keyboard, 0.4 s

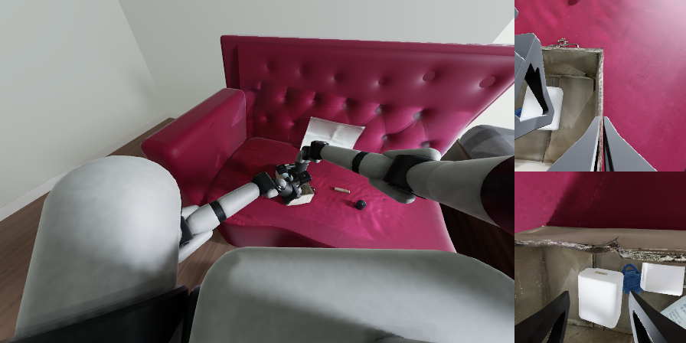R 179 580 466, -14 96 -24, -20 21 96, 50. L 180 558 387, 69 71 16, 22 0 -98, 3. Base. Camera 634, 0 72 69, 100 0 0

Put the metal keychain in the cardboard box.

R> d26 r69 w37 i4 e5 j4 L> x3
